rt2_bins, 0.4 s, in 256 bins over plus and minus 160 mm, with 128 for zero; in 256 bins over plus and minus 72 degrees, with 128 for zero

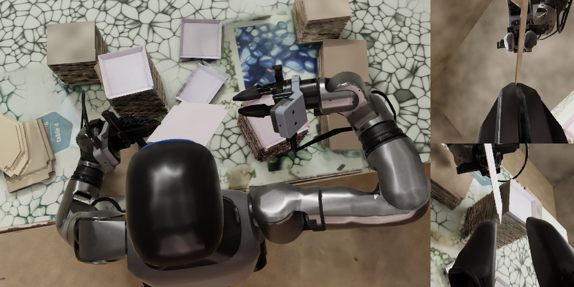R 181 -114 291, 13 93 -33, 70 15 70, 20. L 188 38 228, -13 -84 52, -61 -34 -71, 0. Camera -48 -30 948, 25 -4 -97, -17 -99 0

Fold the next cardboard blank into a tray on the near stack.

0 135 142 116 126 117 130 190 128 128 128 128 128 128 255
